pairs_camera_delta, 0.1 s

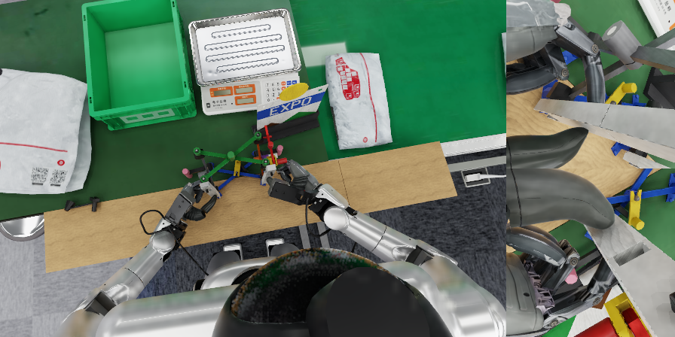R 41 19 868, -86 20 48, -4 -95 32, 13, tips 62 144 96, 66 140 131, 26 100 80, 23 99 84, 8 124 87. L -112 70 911, 96 -21 20, 27 91 -31, 13, tips 37 -137 102, 22 -133 143, -11 -109 87, -17 -111 85, -26 -133 88. Camera 1008, 0 -22 -98

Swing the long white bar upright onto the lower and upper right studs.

R: position x=-8 y=+6 z=-1 rotation rx=-0.5 ry=-0.4 rz=-1.9 grip=-13 thumb thumb_x=+0 thumb_y=+0 thumb_z=+0 ring ring_x=+0 ring_y=+0 ring_z=+0 | L: position x=+10 y=+3 z=-1 rotation rx=-0.3 ry=+0.6 rz=+1.0 grip=-13 thumb thumb_x=+0 thumb_y=+0 thumb_z=+0 index index_x=+0 index_y=+0 index_z=+0 middle middle_x=+0 middle_y=+0 middle_z=+0
